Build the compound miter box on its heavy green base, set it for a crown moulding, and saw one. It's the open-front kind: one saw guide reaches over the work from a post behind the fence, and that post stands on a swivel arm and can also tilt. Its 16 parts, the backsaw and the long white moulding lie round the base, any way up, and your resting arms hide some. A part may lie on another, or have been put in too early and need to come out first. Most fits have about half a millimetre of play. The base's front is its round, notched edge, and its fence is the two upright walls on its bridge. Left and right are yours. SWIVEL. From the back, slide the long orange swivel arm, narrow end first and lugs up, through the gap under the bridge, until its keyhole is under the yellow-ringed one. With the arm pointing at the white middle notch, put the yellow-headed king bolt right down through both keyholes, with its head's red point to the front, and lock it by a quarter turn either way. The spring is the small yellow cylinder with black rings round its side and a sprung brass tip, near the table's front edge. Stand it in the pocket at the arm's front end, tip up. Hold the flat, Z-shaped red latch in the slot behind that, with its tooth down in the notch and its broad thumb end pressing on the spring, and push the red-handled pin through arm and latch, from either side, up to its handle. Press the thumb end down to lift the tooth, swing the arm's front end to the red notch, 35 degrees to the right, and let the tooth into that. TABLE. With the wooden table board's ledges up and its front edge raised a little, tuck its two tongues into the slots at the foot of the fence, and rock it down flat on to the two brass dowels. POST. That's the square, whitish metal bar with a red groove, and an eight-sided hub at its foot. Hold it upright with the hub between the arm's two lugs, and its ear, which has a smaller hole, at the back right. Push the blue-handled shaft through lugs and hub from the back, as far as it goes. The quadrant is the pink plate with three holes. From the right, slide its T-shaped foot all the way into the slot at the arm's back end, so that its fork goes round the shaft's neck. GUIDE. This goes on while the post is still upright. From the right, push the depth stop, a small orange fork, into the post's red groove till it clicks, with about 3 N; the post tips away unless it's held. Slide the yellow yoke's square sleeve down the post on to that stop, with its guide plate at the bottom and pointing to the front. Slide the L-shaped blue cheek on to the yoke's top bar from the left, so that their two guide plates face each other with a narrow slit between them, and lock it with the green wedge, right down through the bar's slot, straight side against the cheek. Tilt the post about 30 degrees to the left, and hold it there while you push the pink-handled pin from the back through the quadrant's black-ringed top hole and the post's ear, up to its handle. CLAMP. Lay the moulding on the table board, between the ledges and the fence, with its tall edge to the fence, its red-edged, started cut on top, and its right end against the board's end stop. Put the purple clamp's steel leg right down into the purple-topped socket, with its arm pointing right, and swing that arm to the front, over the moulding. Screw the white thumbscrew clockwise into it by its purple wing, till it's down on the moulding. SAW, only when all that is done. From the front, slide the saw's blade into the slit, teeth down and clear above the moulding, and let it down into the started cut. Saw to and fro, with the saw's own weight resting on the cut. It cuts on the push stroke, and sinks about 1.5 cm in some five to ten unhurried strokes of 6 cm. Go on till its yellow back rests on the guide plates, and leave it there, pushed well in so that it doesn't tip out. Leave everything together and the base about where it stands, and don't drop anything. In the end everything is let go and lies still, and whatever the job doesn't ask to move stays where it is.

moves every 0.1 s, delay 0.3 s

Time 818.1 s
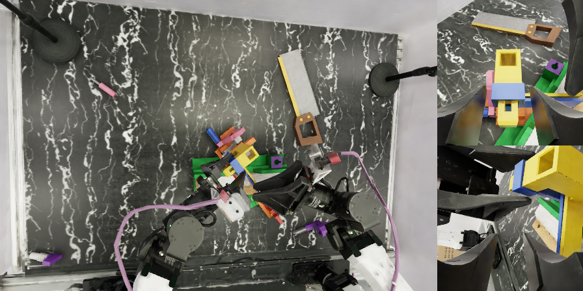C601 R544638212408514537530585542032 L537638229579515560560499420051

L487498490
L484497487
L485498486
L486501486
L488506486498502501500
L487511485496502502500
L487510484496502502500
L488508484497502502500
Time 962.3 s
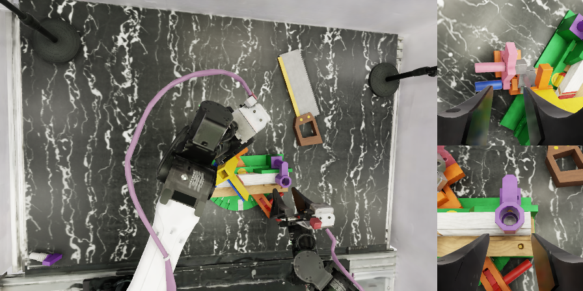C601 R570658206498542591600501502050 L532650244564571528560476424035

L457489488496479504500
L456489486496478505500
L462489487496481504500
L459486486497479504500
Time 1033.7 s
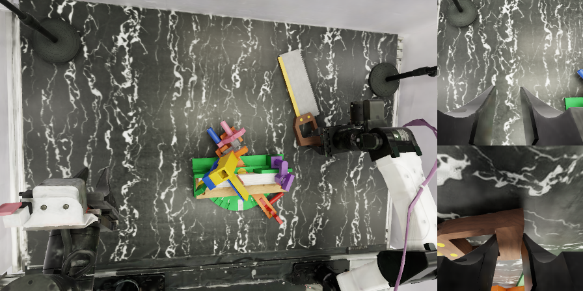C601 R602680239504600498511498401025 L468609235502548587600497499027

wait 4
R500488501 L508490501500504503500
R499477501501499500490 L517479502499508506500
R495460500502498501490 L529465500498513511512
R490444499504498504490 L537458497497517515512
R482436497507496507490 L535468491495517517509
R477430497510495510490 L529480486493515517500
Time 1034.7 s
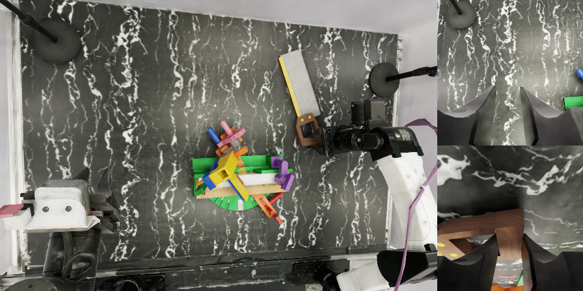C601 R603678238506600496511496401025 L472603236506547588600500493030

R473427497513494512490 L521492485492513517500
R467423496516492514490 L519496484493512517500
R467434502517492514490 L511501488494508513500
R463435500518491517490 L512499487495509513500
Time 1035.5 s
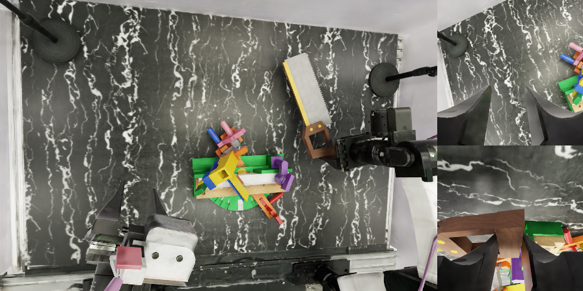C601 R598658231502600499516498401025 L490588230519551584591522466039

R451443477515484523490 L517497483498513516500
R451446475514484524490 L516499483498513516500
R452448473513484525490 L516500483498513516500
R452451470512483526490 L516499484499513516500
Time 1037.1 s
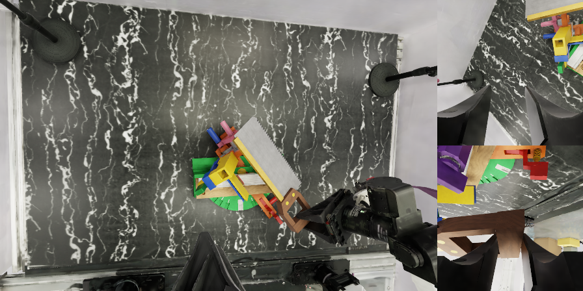C601 R572638190462592494547514413025 L516583210539558571544556430039

R465487465512482534490 L512507480504514516500
R467488466512482535490 L512508478505516517500
R469484477513485533490 L508508482504513515500
R472482483513486531490 L508507480506514515500
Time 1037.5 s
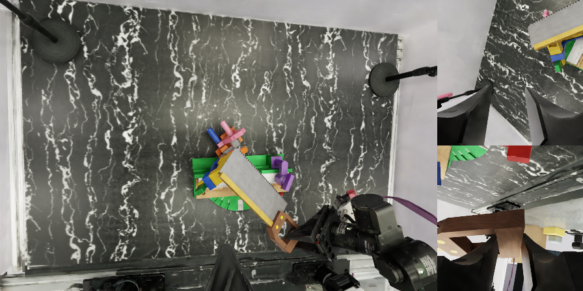C601 R568643177453587489554519418025 L522583205543559568528563428039

R473480487513487531490 L509506479507515515500
R474477492512489529490 L512510474508518517500
R475473495511490526490 L515509473509520516500
R476468500510491525490 L514511474510520516500
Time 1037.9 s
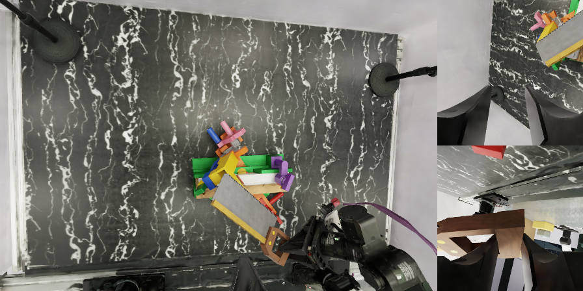C601 R566649169446583487557526422025 L527586198546562563507568427039

R476467502510492524490 L514512475511520516500
R477467501509492524490 L514514475512520515500
R478468500509492523490 L514516476513520514500
R479469499508492522490 L513520476513520514500
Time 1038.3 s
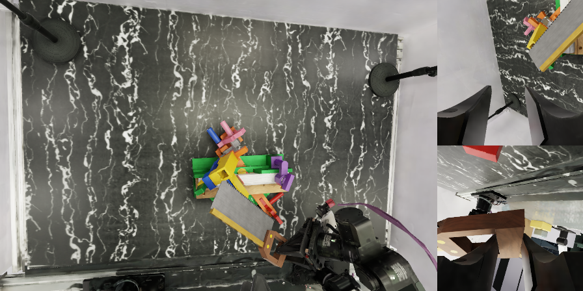C601 R565650168443582488558529424025 L532591187549566557480572433039

R481473498505493519490 L513521477513520513500
R485478498502495516490 L513525478514520512500
R488483498499497513490 L513528479514520512500
R491486498497498510490 L509520487511514508500
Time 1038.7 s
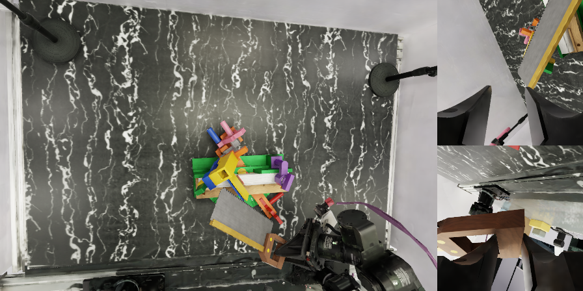C601 R563646168437577492558540430025 L536599178552568552456573447039

R493488497496499507490 L510520490510513507500
R496491497496500505490 L511524493510512506500
R497494499497500503490 L511530491510513507500
R499496500 L512531493509512506500
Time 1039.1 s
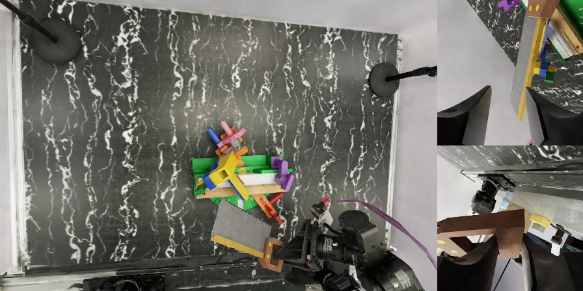C601 R561644168431572491557546432025 L539609171554569548441572463039

L513525499508509504500
L512521502507507502500
L510517502506506501500
L508513502505505501500
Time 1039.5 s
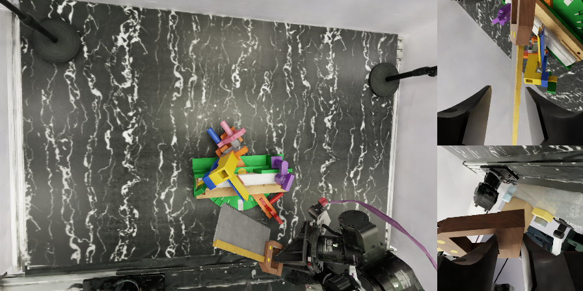C601 R560642167429569490556547432025 L541620169554571546431568476039

R501502499 L507509503504503500500
R501502499 L506506504503502500500
L505507505
L504510505
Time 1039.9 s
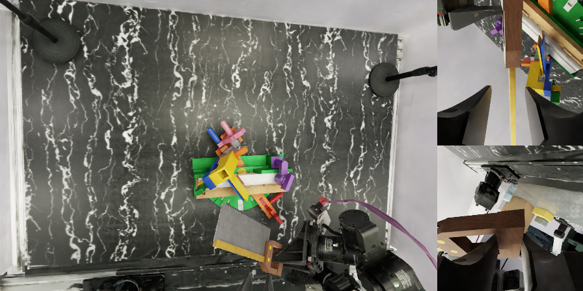C601 R560642168429569490556547432025 L544625169555570546429568482039

L504513505
L503514506
L503513506501501502500
L502512504
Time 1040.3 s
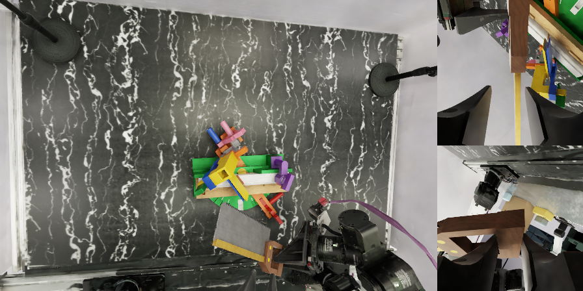C601 R560642167429569489556547431025 L546626170557568546430570484039

L501511502500501503500
L501509501
L500508501
L500508502
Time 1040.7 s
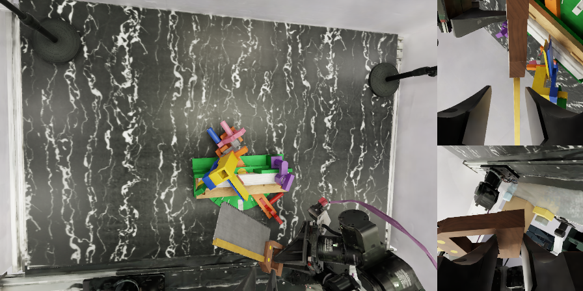C601 R560642167429569489556546431025 L546627171557567547430570485039

L500507501
L499506501
L499504500
L499502500
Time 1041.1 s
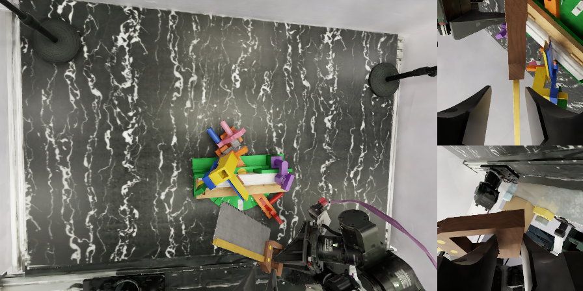C601 R560642167429569489556546431025 L546628171557568547430569485039

hold
hold
hold
L500504502500501497505
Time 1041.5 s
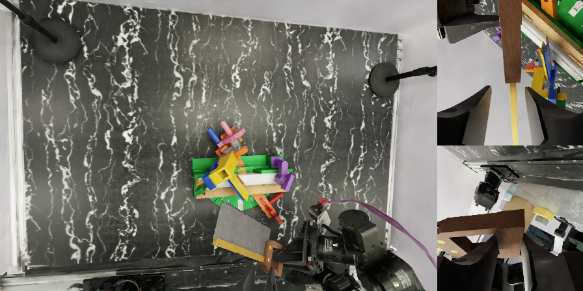C601 R560642168429569489556546431025 L546629171556569546429569485039

L500507503500501494505
L503510506500502494500
L508505507501502492500
L511494505501502491500
L512496505501502493500
L512496504501501494500
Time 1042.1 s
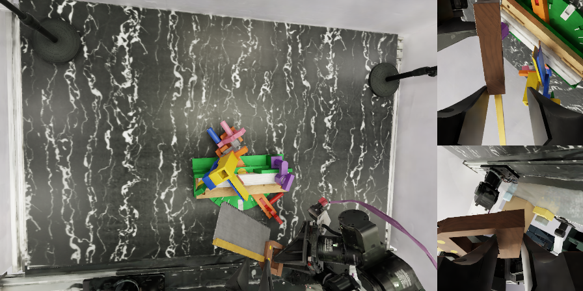C601 R560642168429569489556546431025 L546635173556569546429568485043

L511500505501501496500
L508502504
L508503504
L508502504
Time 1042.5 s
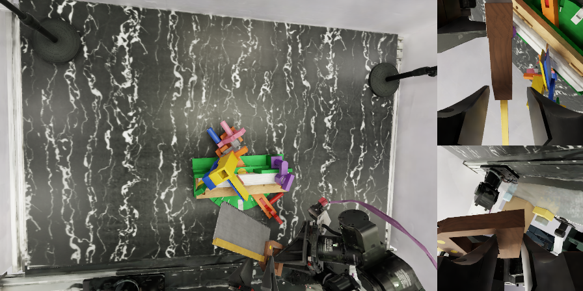C601 R560642168429569489556546431025 L548635174560566546432572486043

L509502504
L509504504
L507502503
L505500501
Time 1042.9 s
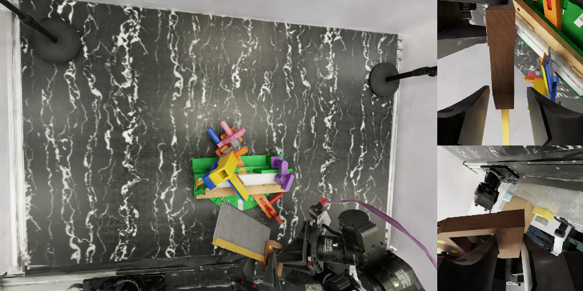C601 R560642168429570489556546431025 L550637176560566546432572486043

L503498500
L502498500
L502498500
L502498500
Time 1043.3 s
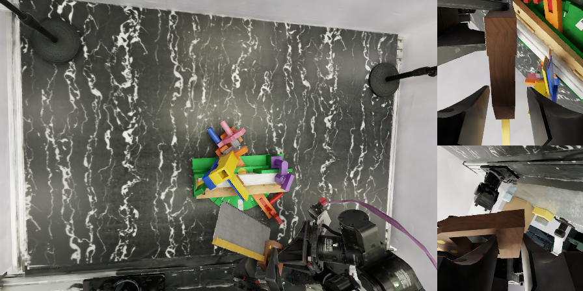C601 R560642168429570489556546431025 L551638176560566546432572486043

L502498500
L501498500
hold
hold
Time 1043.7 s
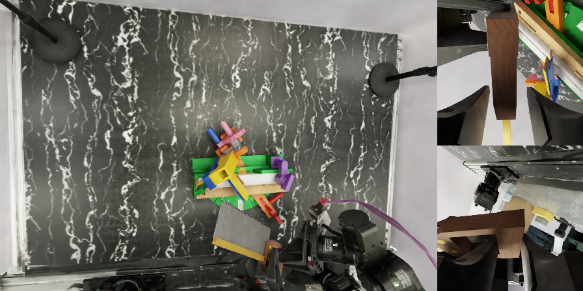C601 R560642168429570489556546431025 L552637176561565546432572486043

L500500500500500500460
L500500500500500500460
L500500500500500500468
L500500500500500500483
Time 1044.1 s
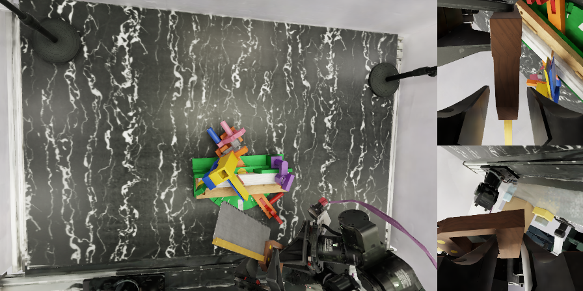C601 R560642168429570489556546431025 L552637176561565546433573486032

L500500500500500500483
L500500500500500500482
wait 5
R501500500
R501500500500500500525
R500500499500500500525
R500500499500500500523
R502502498 L500494502
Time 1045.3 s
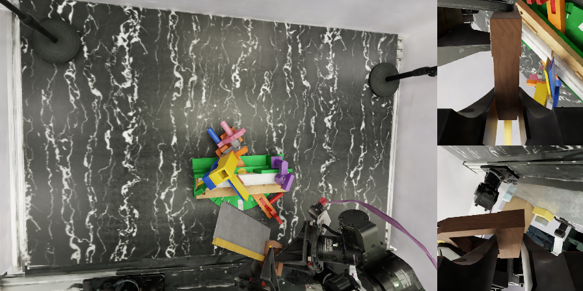C601 R560642168429570489556546431025 L552637176561565546433573486018

R504503497498501497500 L501490503503499498490
R503503497498501497500 L501491502503499498490
R503503497498501497500 L501491502503499498490
R510497499498501497500 L501491503502499498490
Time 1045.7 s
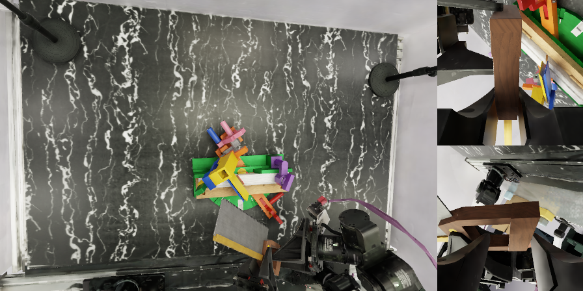C601 R559641168427568490555550433049 L552640175560567543432571485018

R518490501498501497500 L501491503502499498490
R524484503498501497500 L501491503502499498490
R526479504 L501491502502499498490
R518487499498498498500 L501491502
R511495494497497498500 L502492502
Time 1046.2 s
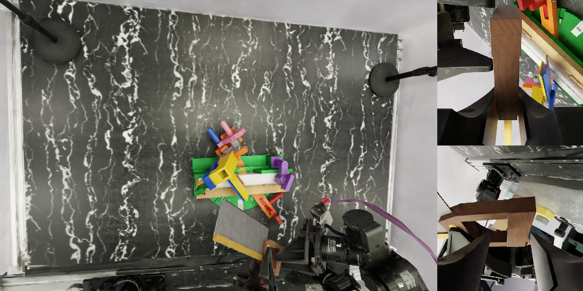C601 R563639169427568492554549432049 L551640176560567543432571485018

R504501493496497498500 L502492501
R502502495496498499500 L502493500
R502502498497499499500 L502495500
R501502499497499499500 L501497500
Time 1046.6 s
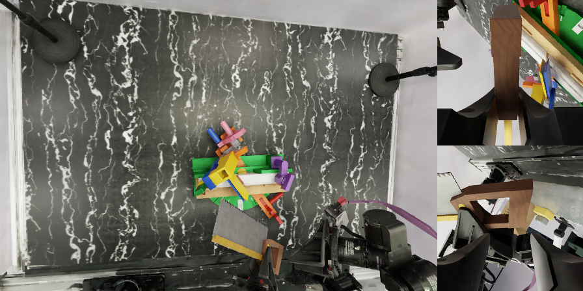C601 R567635169428569492555549433049 L551639176560566545432572485018

L500498500
hold
hold
hold
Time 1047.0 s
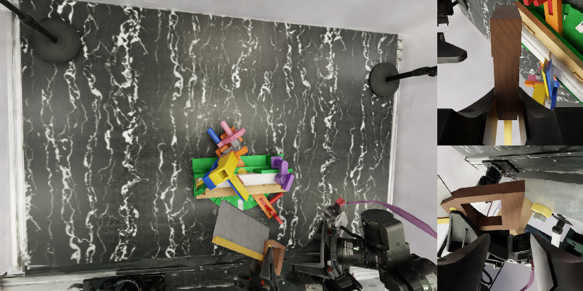C601 R567635169429569489556547432049 L552638176560566545432572485018

hold
hold
hold
hold
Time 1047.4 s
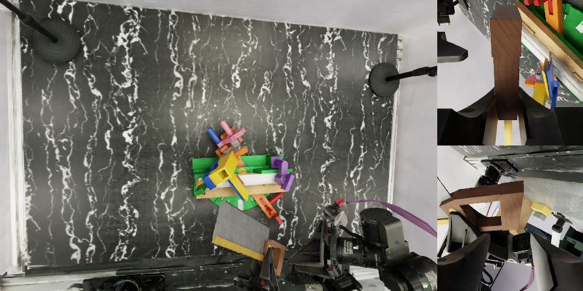C601 R567635169429569489556547432049 L552638176561565545433572485018

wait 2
R503498502504498502500
R505495503508496504500
R507495503514492506500
R506497502518488509500
R505499501522486510500 L507498494496502499490
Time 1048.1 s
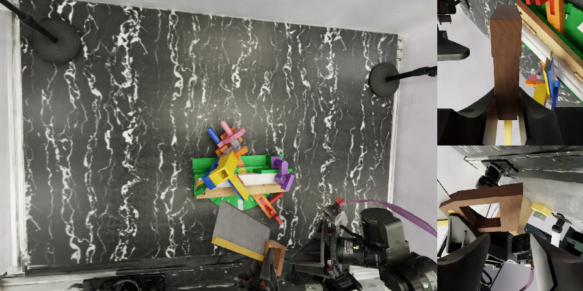C601 R568635169429569490556549433049 L552637176561565545433573486018

R504500501524485511500 L514495489492503498490
R503503501526484511500 L523493481486504497490
R503505501527484512500 L528497474480505498490
R503507501528484512500 L528511469476506501490
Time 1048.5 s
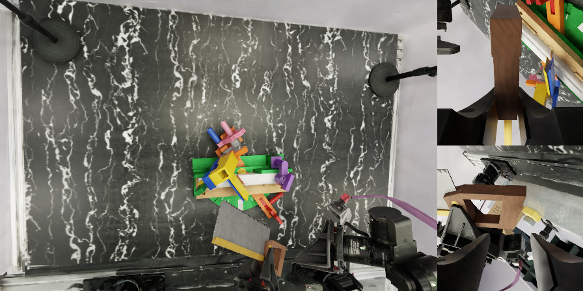C601 R570634170425566494559562448049 L553636176562564545434574486018

R503508502528485511500 L524523466475506503490
R502509503529485511500 L521526465475506503490
R501509503530485511500 L520523465476506503490
R501510504530486510500 L520523465476505503490
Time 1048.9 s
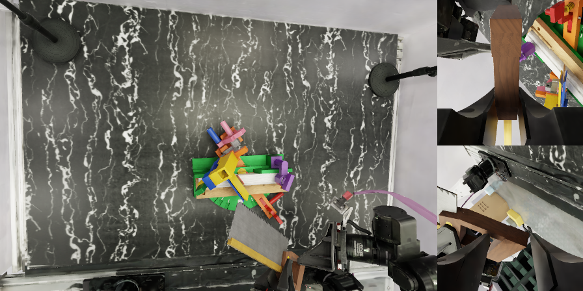C601 R572636171421561499559576471049 L561630171567566534438575478018

R501510505531486510500 L520523465476505503490
R501509506531486509500 L520525463475505503490
R501509506531486509500 L520526462475505503490
R501509506531487509500 L517531462475504504490
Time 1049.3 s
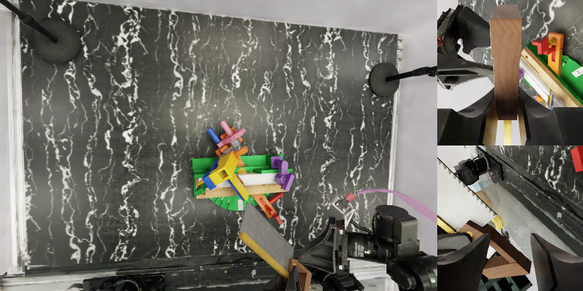C601 R574638172417555503555583498049 L567633163568571519436570467018

R501509506531487509500 L516534462475504505490
R501508506532487509500 L515541465475504506490
R500507507532487509500 L516544470475504506490
R500508508532488508500 L514545482479503505490
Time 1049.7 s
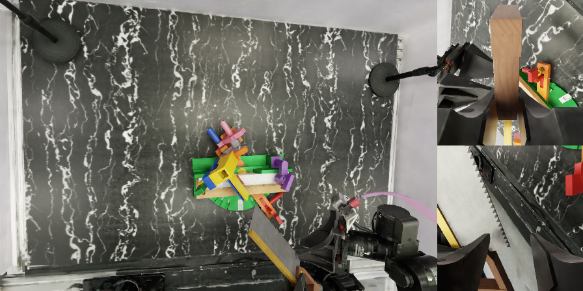C601 R575641174414550507550583526049 L572638155568573504435563458018

R500507508532488508500 L512545492482502503490
R500506508532489508500 L507540499486502502490
R500505508532489507500 L501539505489501503490
R499505507532489507500 L497534502491501504490
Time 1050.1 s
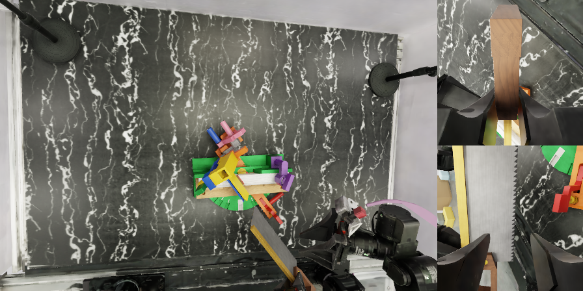C601 R576644176411544511543575551049 L576647149565575491431554451018

R499505507532489507500 L496529496492502504490
R499504507532490507500 L496524491493503504490
R499504507532490506500 L495522490493503504490
R499503507532490506500 L494522490493502505490
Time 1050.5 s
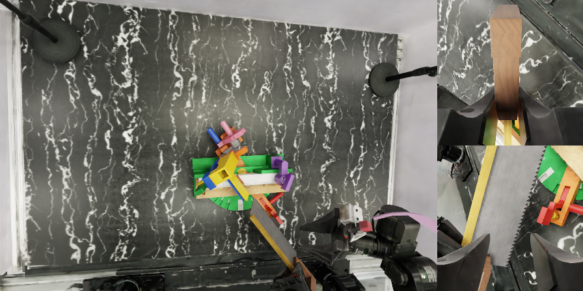C601 R577646179408538514535559573049 L578651153567574490433553448018

R499502508533490506500 L494522490493502505490
R499502508533491505500 L493521491494502506490
R499502507533491505500 L495516494495501504490
R499500506534491505500 L497508497497500503490
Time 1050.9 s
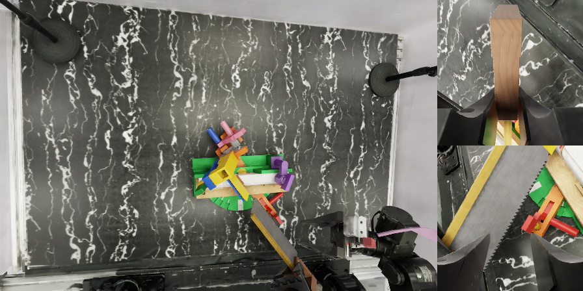C601 R578648181406532516528538588049 L578653152567573488433552448018

R499499507534491505500 L497502499
R499499506533492505500
R498499505533492504500 L498499501
R499498504533492504500 L499499501
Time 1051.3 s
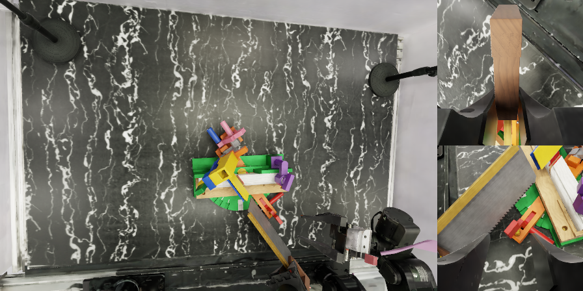C601 R579649184405526518521512597049 L577657150564575484430548447018

R499497504534492504500
R499497504530493504500
R498497502527494503500
R498496500523494503500 L500498501
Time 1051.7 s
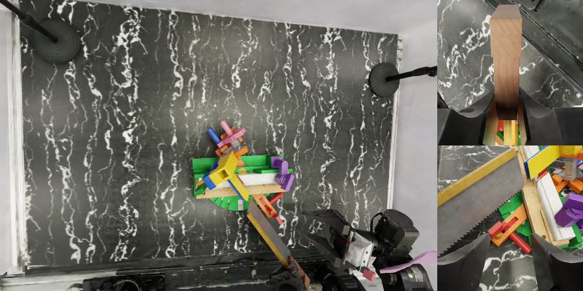C601 R580649186404521519516484598049 L577657151564575484430547447018

R498496499519495503500 L501497501
R498498498513496503500 L501497501
R497501496508497503500 L502497501
R497502495504498503500 L502497501
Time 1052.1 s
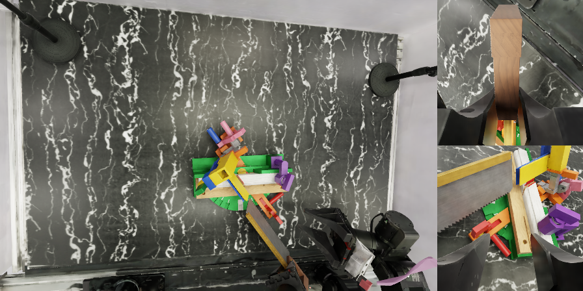C601 R580648188403517519512463592049 L576657150563576483430547446018

R497502494502498503500 L502497501
R497501494502498503500 L502497501
R497501494501498503500 L502497501
R498501495 L502497501
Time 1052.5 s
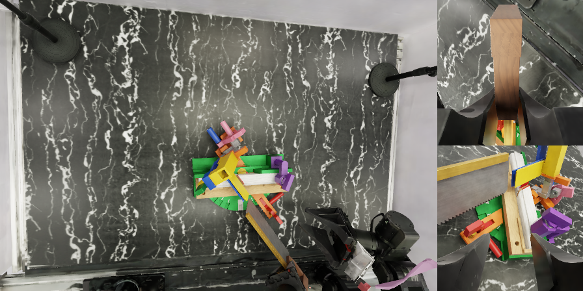C601 R580648189403516519511457590049 L576658150563576483429546446018

R498500497 L502497500
hold
hold
hold
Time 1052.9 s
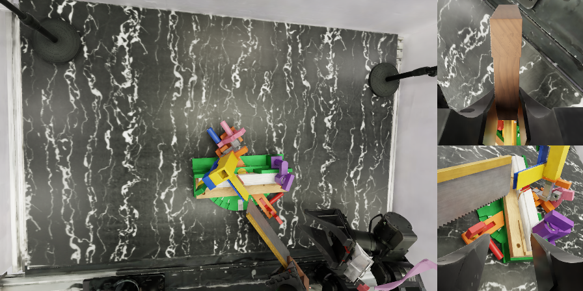C601 R579648188402513518510457590049 L577657150563576483430547447018

hold
hold
L499500501
L498500503
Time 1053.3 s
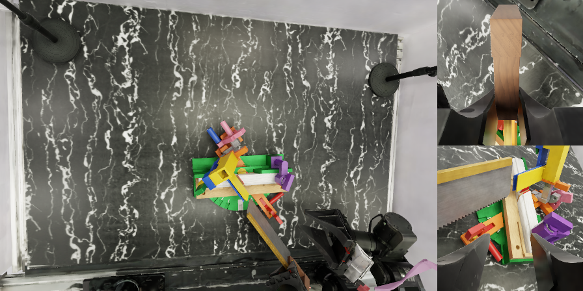C601 R579648188402513517510456589049 L577657151563576484430547447018

L496501505
L495501506
L496501506
L496501504
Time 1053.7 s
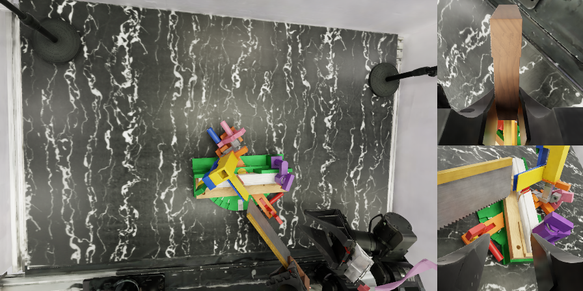C601 R579648188402513517510457589049 L577657151563576484430547446018

L497501501
L497501500
L497501500
L497501500
